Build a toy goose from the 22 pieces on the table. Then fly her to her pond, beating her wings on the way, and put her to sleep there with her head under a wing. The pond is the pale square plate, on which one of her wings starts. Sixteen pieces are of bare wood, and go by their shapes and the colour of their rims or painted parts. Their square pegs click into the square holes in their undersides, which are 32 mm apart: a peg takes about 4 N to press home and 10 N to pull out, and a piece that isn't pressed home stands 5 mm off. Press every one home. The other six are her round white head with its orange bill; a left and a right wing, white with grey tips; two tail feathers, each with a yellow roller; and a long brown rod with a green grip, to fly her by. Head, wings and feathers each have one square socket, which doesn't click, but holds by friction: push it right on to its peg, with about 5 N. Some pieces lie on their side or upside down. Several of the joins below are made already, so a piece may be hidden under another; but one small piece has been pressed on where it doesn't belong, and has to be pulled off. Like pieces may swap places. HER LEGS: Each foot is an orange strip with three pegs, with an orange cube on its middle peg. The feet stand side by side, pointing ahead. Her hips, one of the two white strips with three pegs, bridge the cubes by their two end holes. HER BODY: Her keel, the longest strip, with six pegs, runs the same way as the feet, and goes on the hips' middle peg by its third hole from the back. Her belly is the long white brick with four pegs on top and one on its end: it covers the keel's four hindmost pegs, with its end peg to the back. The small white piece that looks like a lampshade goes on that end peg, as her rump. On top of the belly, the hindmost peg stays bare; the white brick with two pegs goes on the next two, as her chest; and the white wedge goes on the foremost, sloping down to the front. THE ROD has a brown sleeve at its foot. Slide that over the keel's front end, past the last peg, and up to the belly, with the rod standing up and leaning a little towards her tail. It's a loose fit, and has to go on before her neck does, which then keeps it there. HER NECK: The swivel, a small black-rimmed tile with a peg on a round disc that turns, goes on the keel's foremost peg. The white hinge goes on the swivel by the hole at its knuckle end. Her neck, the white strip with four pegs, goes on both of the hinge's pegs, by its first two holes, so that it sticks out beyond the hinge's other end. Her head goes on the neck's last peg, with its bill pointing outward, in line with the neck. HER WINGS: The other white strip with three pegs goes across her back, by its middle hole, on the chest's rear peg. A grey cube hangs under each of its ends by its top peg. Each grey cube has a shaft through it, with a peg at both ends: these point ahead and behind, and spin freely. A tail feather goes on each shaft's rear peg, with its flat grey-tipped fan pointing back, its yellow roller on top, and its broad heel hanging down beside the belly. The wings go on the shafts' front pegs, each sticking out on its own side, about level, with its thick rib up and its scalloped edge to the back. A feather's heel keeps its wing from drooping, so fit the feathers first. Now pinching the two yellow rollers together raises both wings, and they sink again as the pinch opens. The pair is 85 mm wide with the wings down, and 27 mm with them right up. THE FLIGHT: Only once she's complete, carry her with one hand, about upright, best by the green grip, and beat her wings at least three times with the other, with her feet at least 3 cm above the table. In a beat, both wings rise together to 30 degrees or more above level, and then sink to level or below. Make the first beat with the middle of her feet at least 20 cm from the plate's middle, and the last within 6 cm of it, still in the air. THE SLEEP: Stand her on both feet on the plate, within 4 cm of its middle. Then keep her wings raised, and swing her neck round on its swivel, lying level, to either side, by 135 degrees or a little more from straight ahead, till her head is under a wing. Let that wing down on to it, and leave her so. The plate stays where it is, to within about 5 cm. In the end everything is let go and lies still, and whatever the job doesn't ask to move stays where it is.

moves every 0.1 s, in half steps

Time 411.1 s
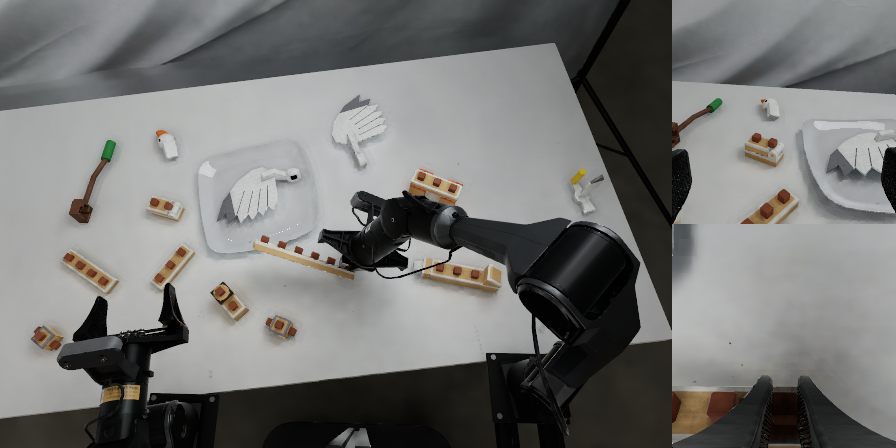C566 R492697315460592500590540480013 L414661290486517598599496515100

R490466553553502516490
R498468552553502512490
R504468553553502510490
R515472552554504506490
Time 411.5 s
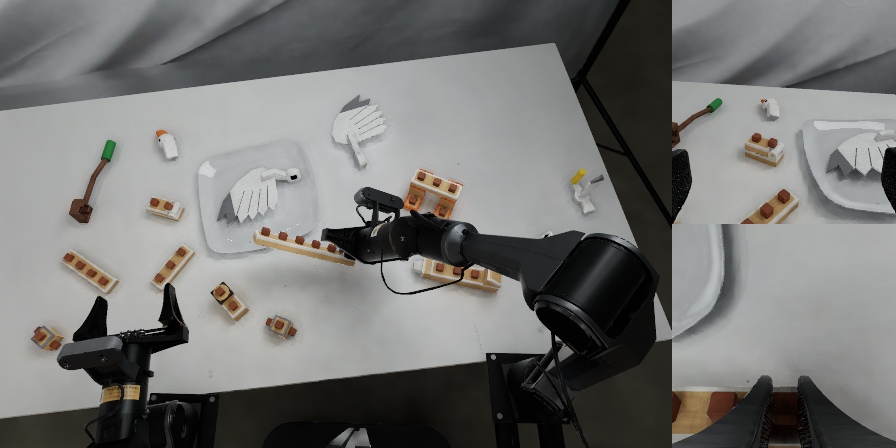C566 R493695321456586524588547491013 L414661290486517598599496515100

R523474551556504502490
R535478548555504496490
R541478545555504492490
R552482540554504486490
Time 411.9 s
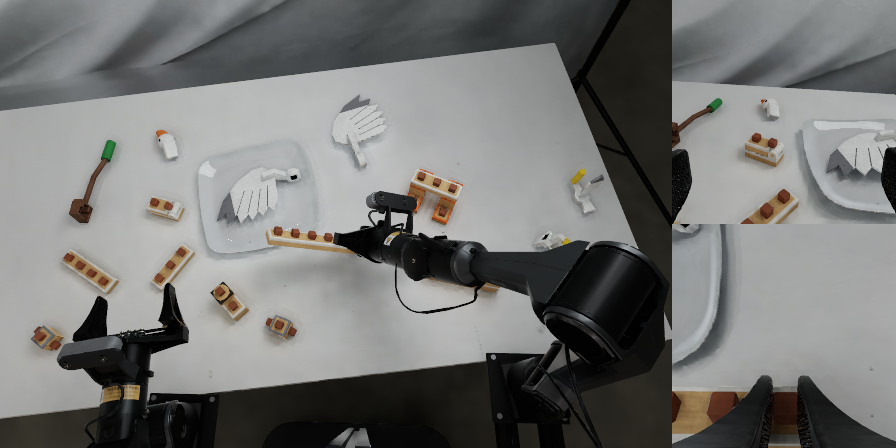C566 R499695326460579547590544502013 L414661290486517598599496515100

R560484537552506483490
R567486531549504479490
R569486528547504475490
R572480524545502473490
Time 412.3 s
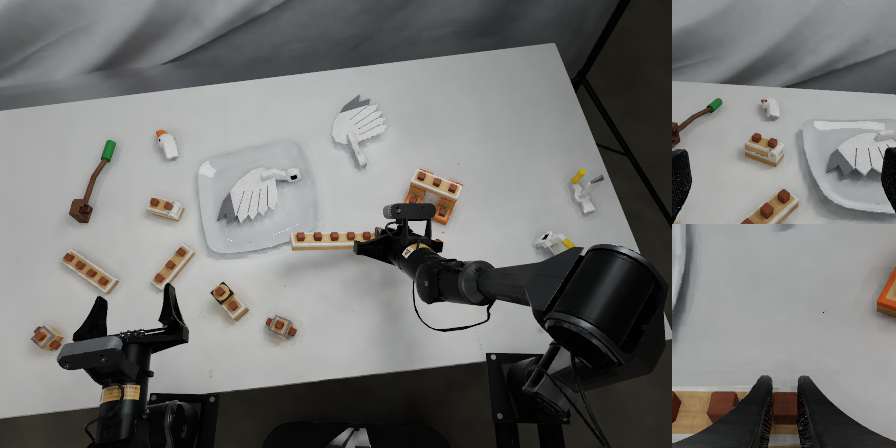C566 R511696329471570565595529510013 L414661290486517598599496515100

R574476520545502473490
R575472516543502470490
R569468513541502472490
R545470513532502481490
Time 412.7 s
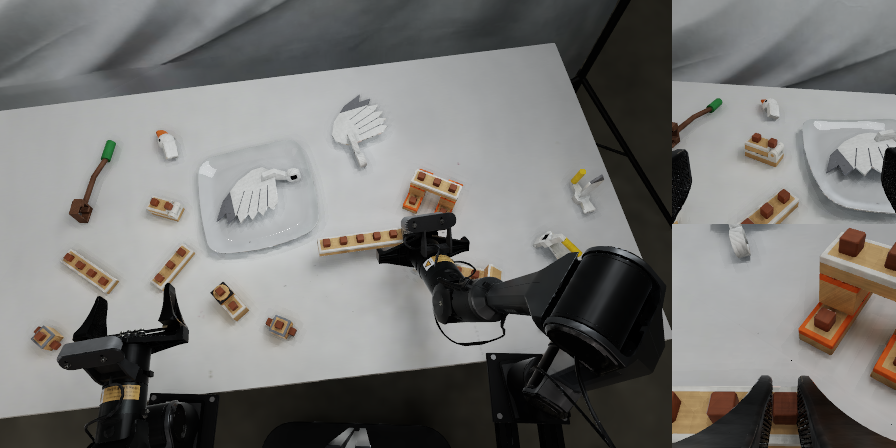C566 R523694329483560578599510514013 L414661290486517598599496515100

R535486512528500485490
R527500509524500486490
R521506506519498490490
R509508507513498495490
